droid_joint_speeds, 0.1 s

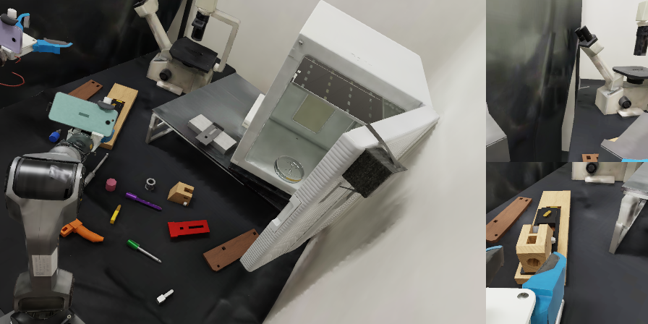R joints 45 94 -45 30 -23 115, 418 44 108, 80 42 -42, 47 -89 -1, 61. L joints 8 88 -38 -5 -48 142, 516 350 234, 98 16 11, 16 -99 2, 148. Camera -174 -509 867, 74 13 -66, 47 -80 37

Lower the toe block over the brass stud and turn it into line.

[0.00, -0.01, 0.00, 0.02, 0.01, -0.02, 0.59, 0.00, 0.00, 0.00, 0.00, 0.00, 0.00, 0.00]
